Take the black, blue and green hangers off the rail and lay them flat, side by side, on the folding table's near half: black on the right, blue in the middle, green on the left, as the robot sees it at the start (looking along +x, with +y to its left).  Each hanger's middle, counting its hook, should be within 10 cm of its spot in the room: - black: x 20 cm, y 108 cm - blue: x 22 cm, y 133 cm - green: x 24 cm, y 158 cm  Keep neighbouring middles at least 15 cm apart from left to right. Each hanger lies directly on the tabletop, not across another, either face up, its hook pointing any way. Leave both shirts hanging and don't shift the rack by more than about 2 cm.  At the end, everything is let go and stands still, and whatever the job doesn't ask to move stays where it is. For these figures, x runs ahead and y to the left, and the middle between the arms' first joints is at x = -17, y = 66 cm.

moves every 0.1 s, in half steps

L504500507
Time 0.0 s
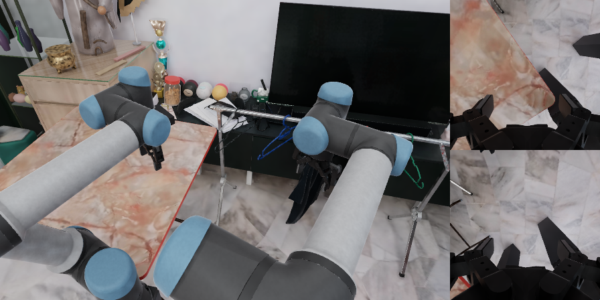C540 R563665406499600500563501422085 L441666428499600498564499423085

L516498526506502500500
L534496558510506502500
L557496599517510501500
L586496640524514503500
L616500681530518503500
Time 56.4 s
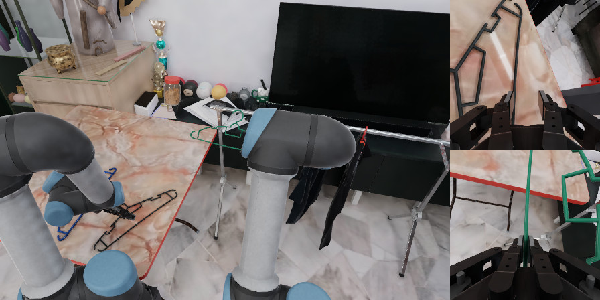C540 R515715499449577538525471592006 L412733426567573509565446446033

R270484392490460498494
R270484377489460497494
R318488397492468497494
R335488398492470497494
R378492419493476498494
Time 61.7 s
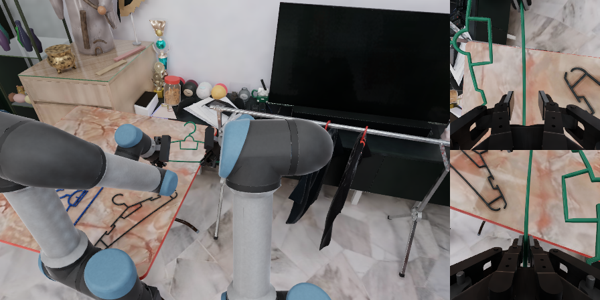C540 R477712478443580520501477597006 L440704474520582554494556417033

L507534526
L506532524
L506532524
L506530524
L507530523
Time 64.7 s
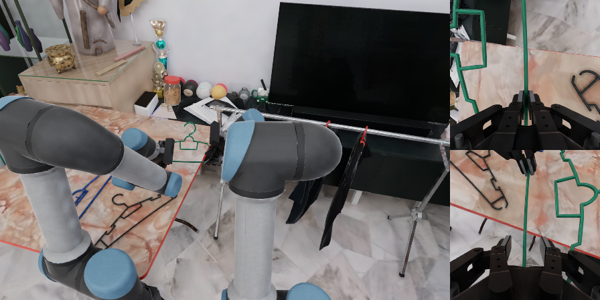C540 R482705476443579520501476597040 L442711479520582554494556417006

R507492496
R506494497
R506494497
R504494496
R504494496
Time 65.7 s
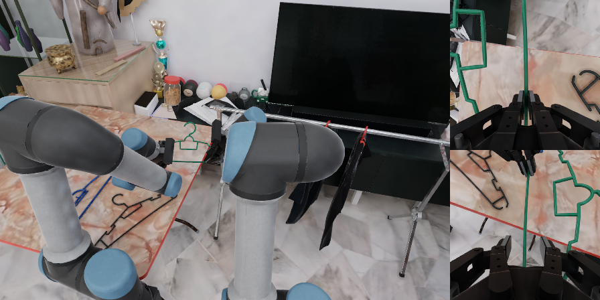C540 R483703475443579520501476597040 L442711479520582554494556417006

R506494497
R504496496
R503498497
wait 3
L493502504497498500494
L468508515494490500494
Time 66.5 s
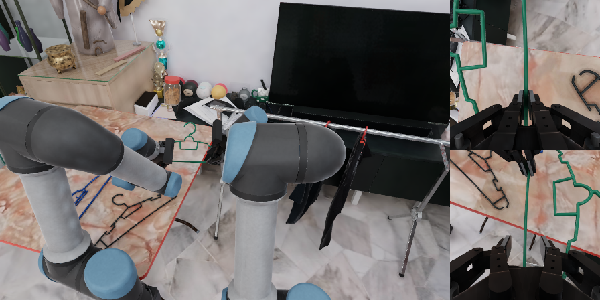C540 R484702475443579520501476597040 L442711479520582554494556417006

L428516533489478499494
L374526552482464498494
L318536565476448495494
L260546569469434493494
L298538554475446493494
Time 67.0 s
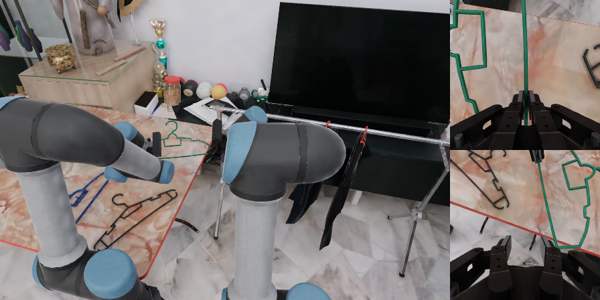C540 R484702475443580520501477597040 L422715487511586549512548413006

L259544543471436491494
L220550527468428488494
L267542517474442489494
L223550497471430486494
L291538490479448489494
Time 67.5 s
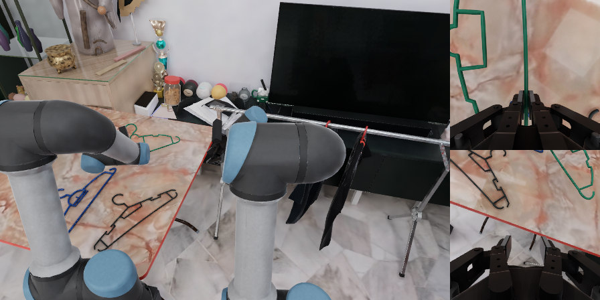C540 R484702475443580520501477597040 L386721491501593538542534416006

L244546467474436486494
L305534469479452489494
L254544442475438485494
L217550411474428480494
L265542419480440483494
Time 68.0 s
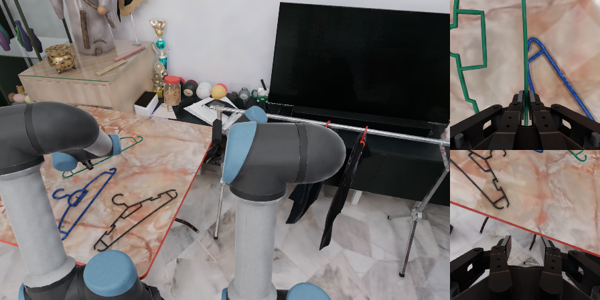C540 R484702475443580520501477597040 L351727485498596526568520430006

L241546389477434480494
L312534411484452485494
L296538388481446482494
L293538369483442481494
L293540355483440481494
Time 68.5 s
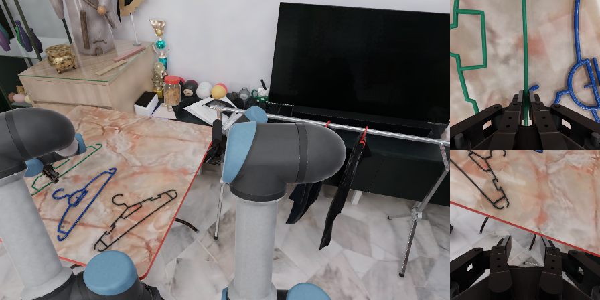C540 R484702475443580520501477597040 L319733470501599517587508452006

L340532383487454485494
L365528393488460487494
L404522417492470488494
L435516443495480491494
L459510464497488494494
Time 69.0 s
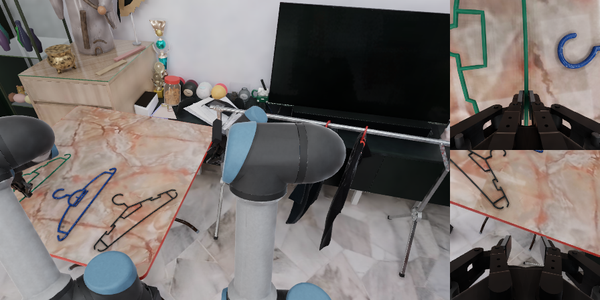C540 R484702475443580520501477597040 L300736455504599512595499469006

L478508479497494497494
L488506489
L493504493
L495504494
L496504496
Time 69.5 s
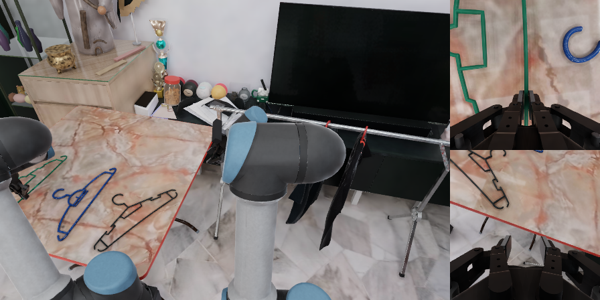C540 R484702475443580520501477597040 L298737453505599511596498471006

L497502497
hold
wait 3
L501508501
L501516501
L501524501
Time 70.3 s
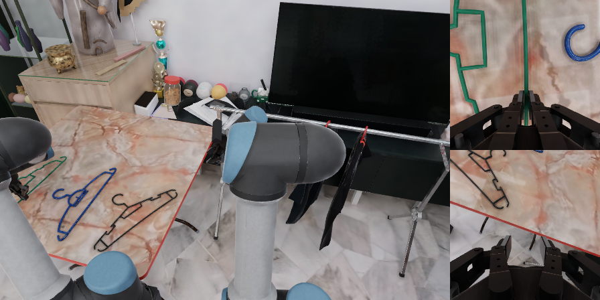C540 R484702475443580520501477597040 L297737453505599511596498471006

L501530501501498499494
L501530501
L501528501
L503524500
L503522500
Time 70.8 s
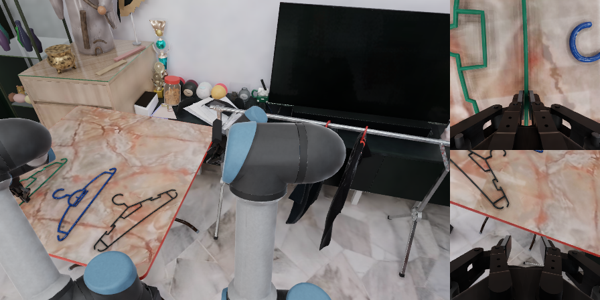C540 R484702475443580520501477597040 L297741453505599511596498472006

L503516500
L503512500
L503506500500500500514
L503504500500500500513
L501500499500500500513
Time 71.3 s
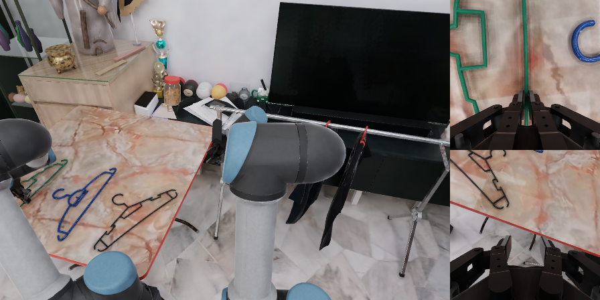C540 R484702475443580520501477597040 L297743453505599511596498472007

L501498499500500500513
L503484500500500500525
L503472500500500500514
L501468501500500500514
L501460501500500500514
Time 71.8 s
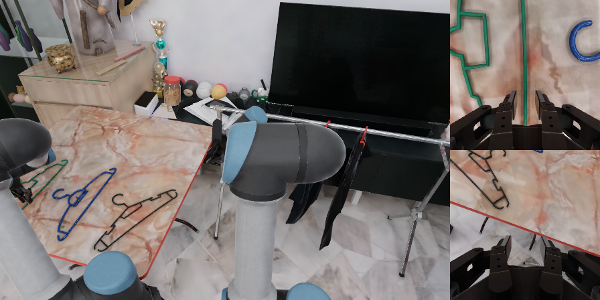C540 R484702475443580520501477597040 L297742453506599511596498472029

L500452503500500500508
L500456503
L498462504
L498472504
L498480504
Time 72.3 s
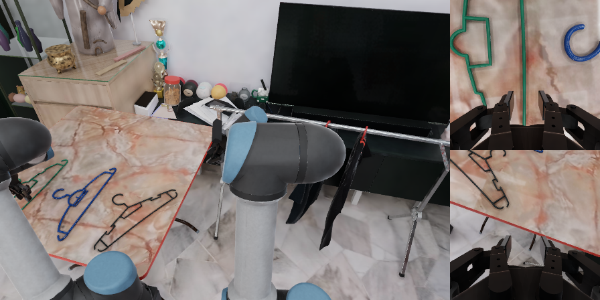C540 R484702475443580520501477597040 L298738453506599510596497472033

L498484504
L498486504
L498488504
L500490503
L500494503
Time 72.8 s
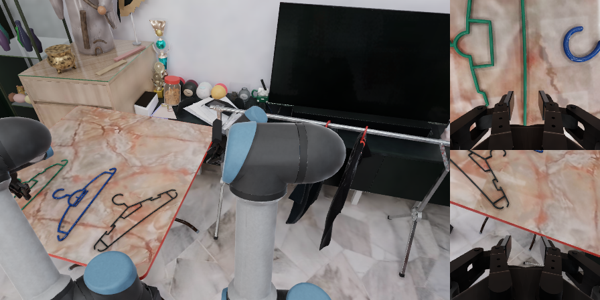C540 R484702475443580520501477597040 L297736453505599511596498472033

hold
hold
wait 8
L511476503
L539404510496496501500
L583308514491492502500
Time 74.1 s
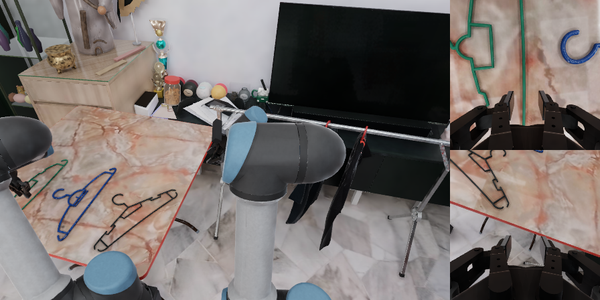C540 R484702475443580520501477597040 L299732454505599511596498473033

L630218507488486505500
L616252500490488504500
L589312495493492504500
L606298477493490504500
L618290461493490507500
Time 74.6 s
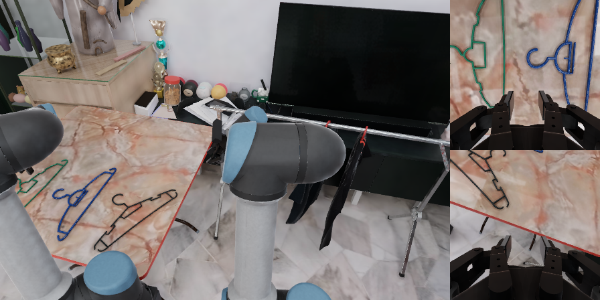C540 R484702475443580520501477597040 L315699454503600506598498478033

L600324464494490505500
L590346462494492505500
L558400472497494503500
L536438481
L519464488
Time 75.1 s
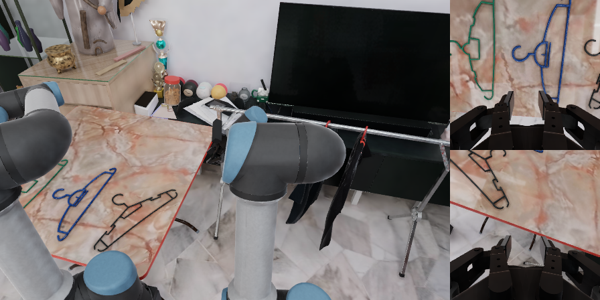C540 R484702475443580520501477597040 L327679450501600503598499482033

L510480493
L504488496
L501492499
L499494499
L499496499
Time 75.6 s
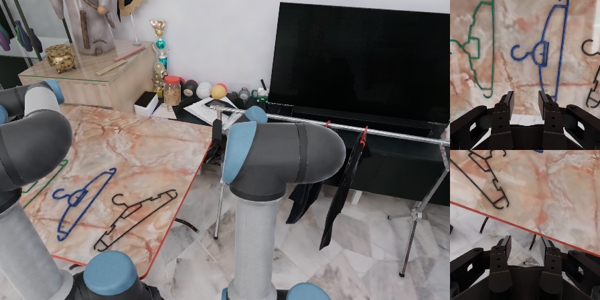C540 R484702475443580520501477597040 L328677449501600503598499482033

hold
hold
hold
hold
hold
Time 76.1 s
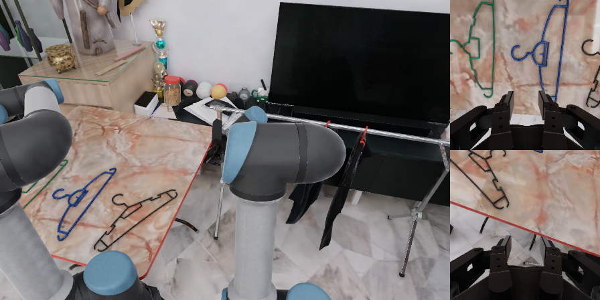C540 R484702475443580520501477597040 L328677449501600503598500482033

hold
hold
hold
hold
hold
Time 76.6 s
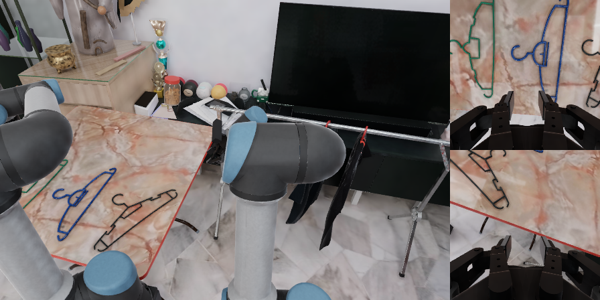C540 R484702475443580520501477597040 L328677449501600503598500482033

hold
hold
hold
hold
hold
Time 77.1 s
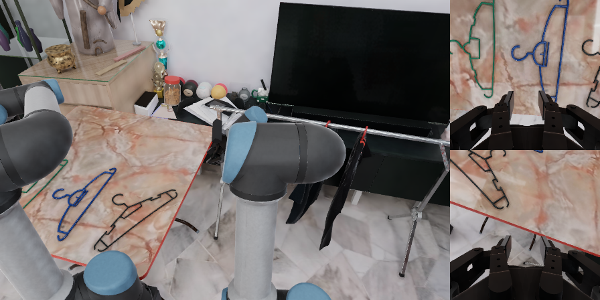C540 R484702475443580520501477597040 L327677449501600503598500482033

done
